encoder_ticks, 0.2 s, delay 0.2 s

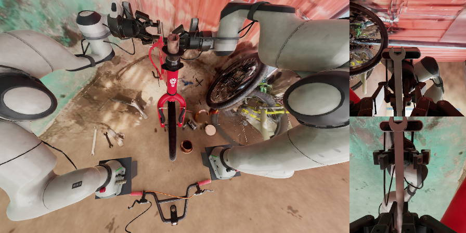R joints -16 20 28 -103 87 103 -32, 618 -48 750, 0 100 0, -1 0 -100, 12. L joints 12 47 -39 -67 -65 104 15, 687 -9 754, -17 -98 0, 2 0 100, 51. Camera 102 -11 1106, 30 -9 -95, -12 -99 6
1863,2280,2367,873,3041,3219,1689,12,2187,2588,1603,1281,1310,3230,2220,51

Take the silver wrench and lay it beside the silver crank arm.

1863,2282,2367,878,3040,3217,1691,0,2145,2625,1610,1342,1324,3241,2205,50
